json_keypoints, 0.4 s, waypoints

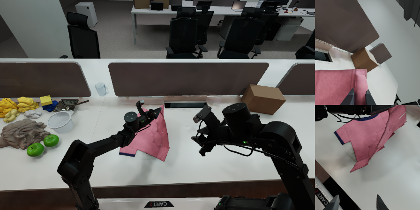R 193 -138 401, 48 50 -72, 72 -69 0, 39. L 437 -8 277, 66 -75 7, -47 -34 82, 12. Camera -98 27 856, 70 -3 -71, -2 -100 3
{"right": {"points": [135.2, -197.7, 487.9, 171.4, -117.7, 400.9, 214.1, -158.7, 401.1]}, "left": {"points": [357.8, 82.6, 268.8, 429.1, -13.0, 289.9, 444.1, -2.3, 263.6]}}

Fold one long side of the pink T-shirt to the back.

{"right": {"points": [135.0, -197.1, 487.6, 171.7, -117.7, 400.5, 213.3, -157.4, 400.9]}, "left": {"points": [355.0, 38.6, 228.1, 425.5, -58.8, 234.3, 434.8, -51.0, 218.4]}}
